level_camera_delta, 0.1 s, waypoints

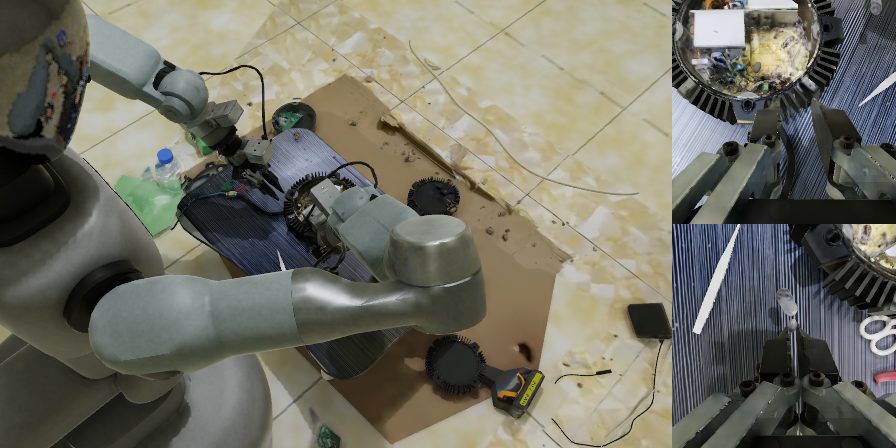R -27 1121 654, -23 93 29, 76 -1 65, 5. L -121 1086 786, 57 79 -21, -36 1 -93, 20. Camera 1187, 0 84 55, 100 0 0

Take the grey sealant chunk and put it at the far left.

R465496519500494501495 L483504467494506493501
